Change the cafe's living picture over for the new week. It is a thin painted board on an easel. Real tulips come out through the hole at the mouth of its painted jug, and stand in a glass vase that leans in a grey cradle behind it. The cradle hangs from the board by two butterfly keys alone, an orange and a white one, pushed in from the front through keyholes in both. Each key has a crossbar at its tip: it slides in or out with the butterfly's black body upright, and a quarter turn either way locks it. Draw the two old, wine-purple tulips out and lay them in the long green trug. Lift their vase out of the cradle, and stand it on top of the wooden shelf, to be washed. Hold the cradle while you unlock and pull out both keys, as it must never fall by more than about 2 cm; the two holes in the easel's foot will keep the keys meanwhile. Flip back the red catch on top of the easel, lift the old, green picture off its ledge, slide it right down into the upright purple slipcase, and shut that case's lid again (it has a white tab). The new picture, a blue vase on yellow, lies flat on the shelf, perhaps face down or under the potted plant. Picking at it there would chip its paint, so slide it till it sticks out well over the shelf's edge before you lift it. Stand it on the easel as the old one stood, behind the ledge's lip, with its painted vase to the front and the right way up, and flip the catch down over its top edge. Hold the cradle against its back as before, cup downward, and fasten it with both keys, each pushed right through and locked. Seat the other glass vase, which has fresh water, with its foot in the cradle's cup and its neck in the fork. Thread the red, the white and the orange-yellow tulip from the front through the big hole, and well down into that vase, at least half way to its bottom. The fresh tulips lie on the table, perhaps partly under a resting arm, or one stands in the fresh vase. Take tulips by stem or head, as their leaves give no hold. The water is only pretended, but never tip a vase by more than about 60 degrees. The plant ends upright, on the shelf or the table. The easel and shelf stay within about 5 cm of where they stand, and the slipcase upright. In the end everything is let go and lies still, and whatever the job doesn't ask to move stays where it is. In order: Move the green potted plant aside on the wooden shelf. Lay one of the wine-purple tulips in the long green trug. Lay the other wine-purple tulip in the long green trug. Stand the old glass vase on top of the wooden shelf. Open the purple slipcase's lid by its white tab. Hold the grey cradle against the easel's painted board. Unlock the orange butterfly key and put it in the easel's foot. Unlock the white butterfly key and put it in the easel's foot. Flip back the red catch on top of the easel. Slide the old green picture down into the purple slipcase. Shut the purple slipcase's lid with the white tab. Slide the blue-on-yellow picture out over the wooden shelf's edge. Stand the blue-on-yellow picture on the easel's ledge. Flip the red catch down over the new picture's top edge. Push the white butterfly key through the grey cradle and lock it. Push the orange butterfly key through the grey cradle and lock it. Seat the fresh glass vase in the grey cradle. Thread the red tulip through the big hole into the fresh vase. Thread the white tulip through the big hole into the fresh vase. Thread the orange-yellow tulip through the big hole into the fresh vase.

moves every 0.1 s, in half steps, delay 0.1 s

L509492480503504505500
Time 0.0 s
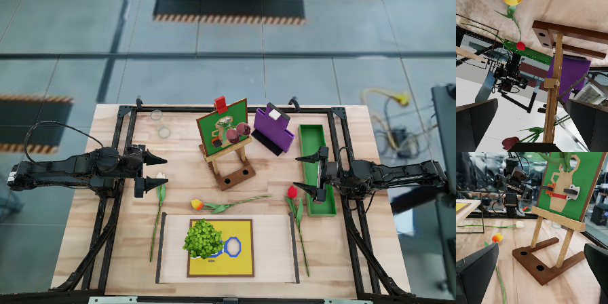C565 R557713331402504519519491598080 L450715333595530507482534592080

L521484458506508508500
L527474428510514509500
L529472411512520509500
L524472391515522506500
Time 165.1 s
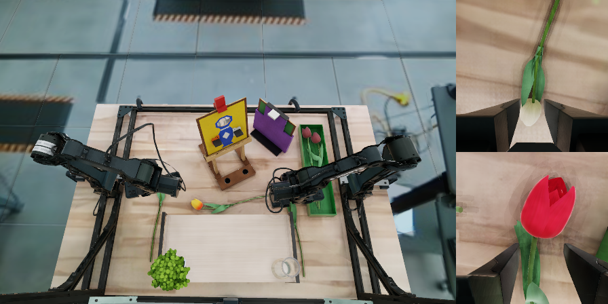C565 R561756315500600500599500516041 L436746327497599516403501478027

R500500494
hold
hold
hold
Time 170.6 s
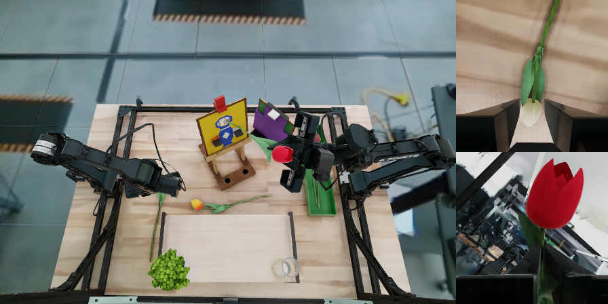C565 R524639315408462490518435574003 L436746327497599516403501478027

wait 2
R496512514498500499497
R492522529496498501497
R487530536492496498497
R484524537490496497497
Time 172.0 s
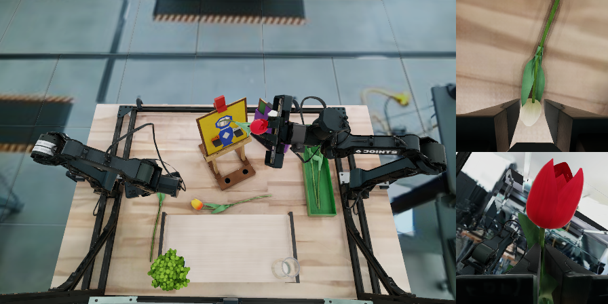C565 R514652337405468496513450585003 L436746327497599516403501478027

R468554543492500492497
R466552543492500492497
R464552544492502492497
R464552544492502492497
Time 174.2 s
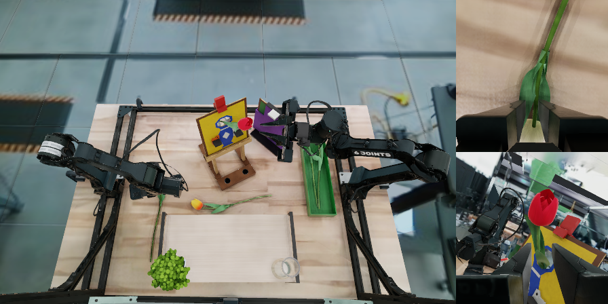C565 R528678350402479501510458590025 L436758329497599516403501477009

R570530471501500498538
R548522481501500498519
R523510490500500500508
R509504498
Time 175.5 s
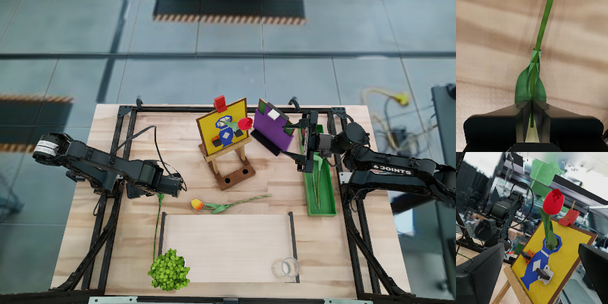C565 R542683345402479501510458590069 L436749328497599516402500478004

L518458494504522491497
L536446495510542484497
L549430494516558479497
L556418492523566477497
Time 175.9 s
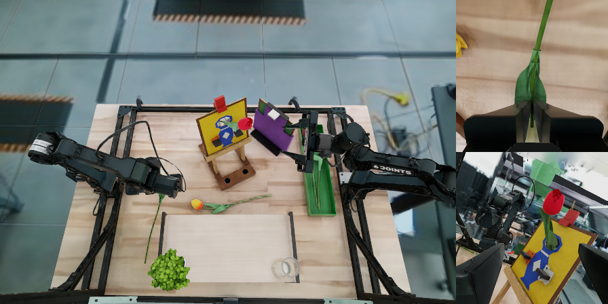C565 R542683345402479501510458590069 L442739326509598519400509499004

L556416490527566476497
L559410488531562475497
L559406488534562474497
L561400489540558473497
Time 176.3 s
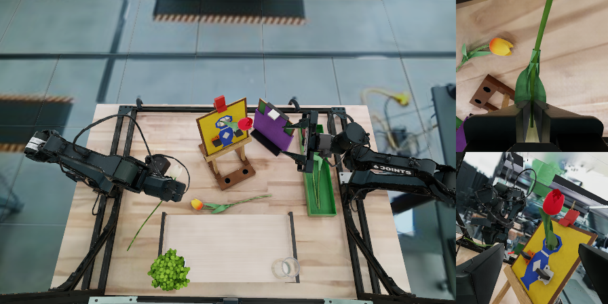C565 R542683345402479501510458590069 L454722324535590526414521546004

L561398489544556472497
L565390488549550471497
L568386486551546470497
L569380487555538471497
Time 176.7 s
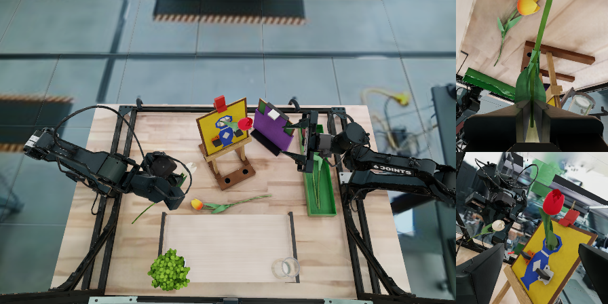C565 R542683345402479501510458590069 L468701322563571531443515581004

L569378487555530471497
L569378483555522473497
L565378482555518473497
L565376482552512474497
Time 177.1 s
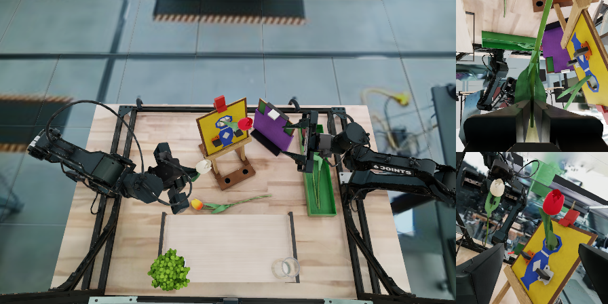C565 R542683345402479501510458590069 L482677318582544537464491593004

L565378482550506476497
L565378482548500475497
L563380481546498475497
L563378481544494474497
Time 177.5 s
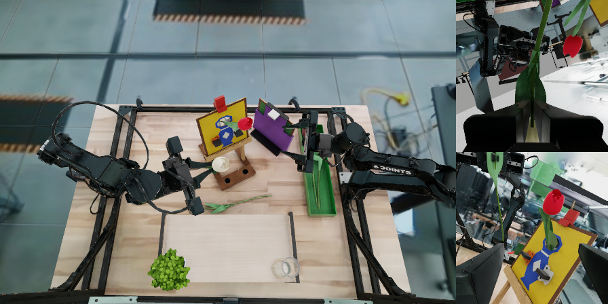C565 R542683345402479501510458590069 L496653313590515542465465587004

L561382481540492473497
L548402483533490477497
L536422489525490482497
L528450497516494488497
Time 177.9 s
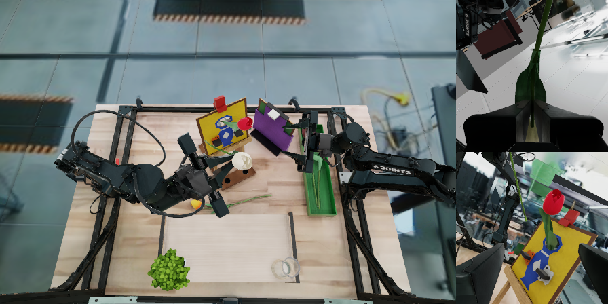C565 R542683345402479501510458590069 L508631309588488546455450574004

L522466502511496490497
L522484512508498494497
L527498517505498495497
L534510529
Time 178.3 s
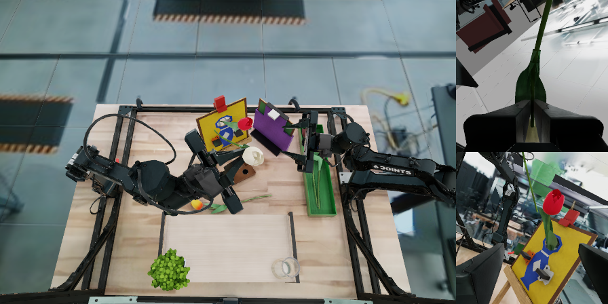C565 R542683345402479501510458590069 L513625310586479547450448569004

L541518540
L539518541
L533516533
L516508517
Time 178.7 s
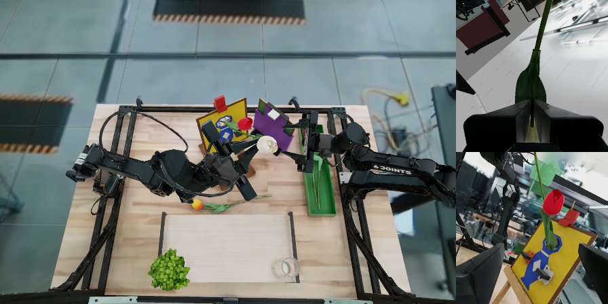C565 R542683345402479501510458590069 L520629318585478547449448568004

L507504506
hold
hold
hold
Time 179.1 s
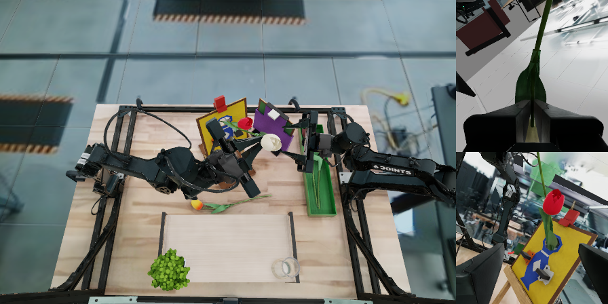C565 R542683345402479501510458590069 L522630319586479547449448568004

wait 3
L495512511
L492524523498498499497
L490530532496498499497
L489528536494498498497
L488524540490498497497
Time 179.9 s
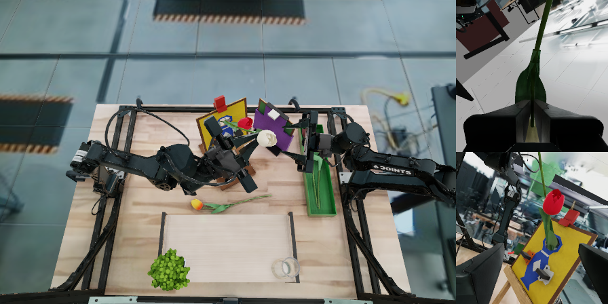C565 R542683345402479501510458590069 L520634324585479548448449569004

L487520542488498499497
L486518546488498497497
L486518548486500496497
L487524548486500496497
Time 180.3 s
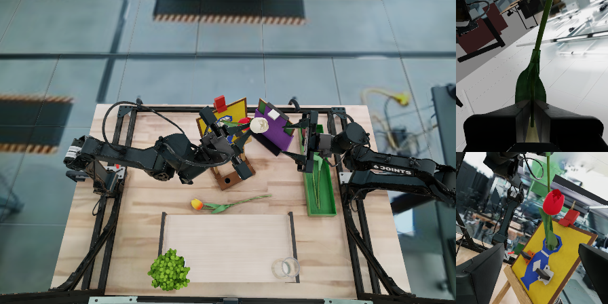C565 R542683345402479501510458590069 L517638333584481552446456572004

L486524548486498496497
L484536545486498496497
L482544545488500497497
L480552544491500496497
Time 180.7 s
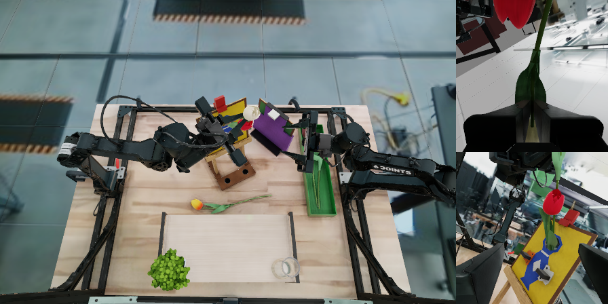C565 R542683345402479501510458590069 L514643343583484554444465575004

L478556544491500496497
L474560535495502495497
L470562527500504494497
L475554518502504494497
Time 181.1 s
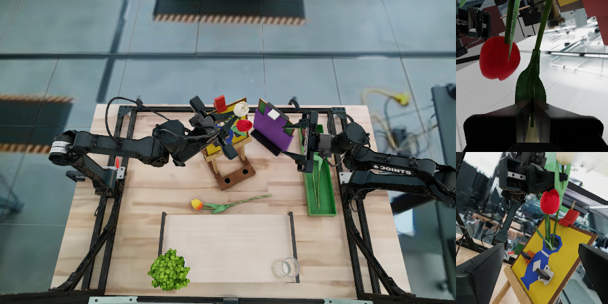C565 R542683345402479501510458590069 L509655352582484554443471577004

L478542515502504494497
L487522509
L498508499
hold
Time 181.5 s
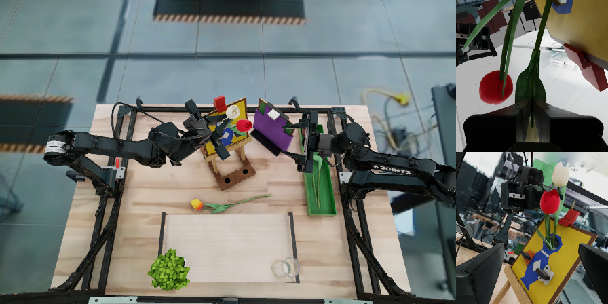C565 R542683345402479501510458590069 L505661354583481553444472578004

hold
hold
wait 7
L497500505500500500517
L491494510500500500517
